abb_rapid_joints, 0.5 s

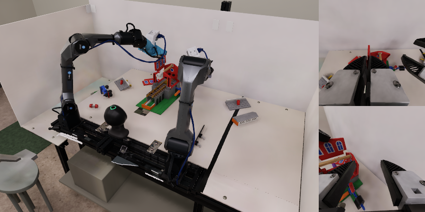R joints 6 108 -70 -64 -35 36, 527 -93 336, 75 62 -25, 66 -71 25, 70. L joints -36 104 -91 37 41 -52, 482 67 358, 78 -6 -62, -5 -100 4, 5. Camera -543 -509 840, 71 40 -57, 49 -87 0
T_ROB_R: MoveAbsJ [6.1,108.0,-69.9,-64.0,-34.8,36.2], vmax, fine, tool0;
T_ROB_R: g_MoveTo 70.3;
T_ROB_L: MoveAbsJ [-36.3,104.3,-91.1,37.3,40.6,-52.2], vmax, fine, tool0;
T_ROB_L: g_MoveTo 5.3;

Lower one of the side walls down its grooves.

T_ROB_R: g_MoveTo 69.5;
T_ROB_L: MoveAbsJ [-36.3,104.6,-89.9,38.1,39.9,-53.3], vmax, fine, tool0;
T_ROB_L: g_MoveTo 0.0;
